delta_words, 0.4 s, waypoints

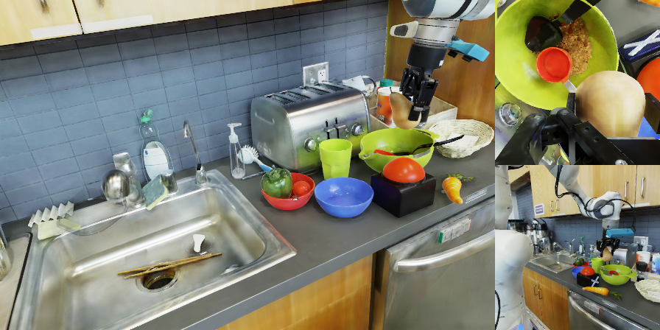R 366 290 797, -20 98 2, -9 1 -100, 67. Camera 481, -5 43 90, 99 12 0

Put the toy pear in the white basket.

R right 155 down 2 away 97 tipnear 2 cw 9 tipright 8 close 40
